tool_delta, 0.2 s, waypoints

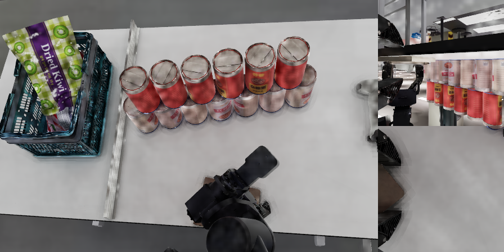R 13 856 171, 31 93 22, 59 -1 -81, 71. L -181 849 30, 57 0 82, 0 -100 0, 50. Camera 866, -15 91 38, 99 16 0

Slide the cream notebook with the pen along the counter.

R473491489502499497499 L500500500500500500500
